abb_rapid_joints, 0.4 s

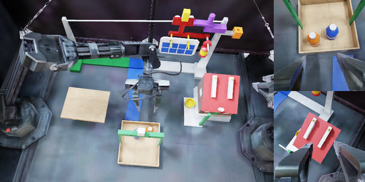R joints 21 -58 41 -46 92 70, 106 -319 291, 61 41 -68, 56 -83 0, 33. L joints 26 35 -15 -41 88 123, 66 -1 99, -69 -7 -72, -2 100 -7, 47. Camera -230 25 838, 44 2 -90, 9 -100 2
T_ROB_R: MoveAbsJ [21.2,-58.1,41.0,-45.8,92.1,69.6], vmax, fine, tool0;
T_ROB_R: g_MoveTo 33.2;
T_ROB_L: MoveAbsJ [26.0,35.3,-15.2,-41.3,87.8,123.2], vmax, fine, tool0;
T_ROB_L: g_MoveTo 47.4;

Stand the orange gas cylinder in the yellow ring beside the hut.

T_ROB_R: g_MoveTo 34.6;
T_ROB_L: MoveAbsJ [25.2,39.8,-19.7,-42.3,87.3,121.6], vmax, fine, tool0;
T_ROB_L: g_MoveTo 50.1;
